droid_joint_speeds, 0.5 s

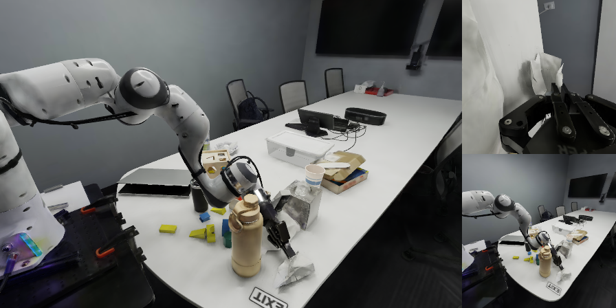R joints 8 80 -33 -79 -48 134 -127, 570 -387 57, -16 -90 -42, -16 -39 91, 9. Camera 125 -645 640, 57 69 -44, 76 -65 -2

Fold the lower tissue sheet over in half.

[-0.02, 0.00, 0.04, 0.01, -0.05, -0.03, 0.01, 1.00]
